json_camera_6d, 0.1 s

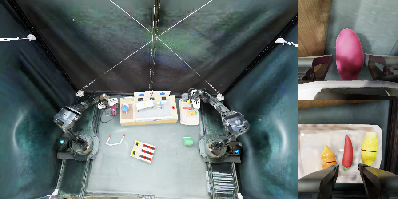R 330 42 1286, -16 42 89, 3 -90 43, 33. L -292 73 1304, 15 51 85, -95 32 -3, 63. Camera 1249, 3 -43 -90
{"right": {"position": [0.330, 0.042, 1.286], "rotation": [-0.986, -0.098, -0.134, 0.031, -0.901, 0.432], "gripper": 0.033}, "left": {"position": [-0.292, 0.073, 1.304], "rotation": [0.285, 0.800, -0.528, -0.947, 0.319, -0.029], "gripper": 0.063}}

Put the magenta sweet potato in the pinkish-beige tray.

{"right": {"position": [0.330, 0.042, 1.286], "rotation": [-0.986, -0.098, -0.134, 0.031, -0.901, 0.432], "gripper": 0.033}, "left": {"position": [-0.292, 0.076, 1.308], "rotation": [0.284, 0.800, -0.529, -0.948, 0.317, -0.029], "gripper": 0.064}}
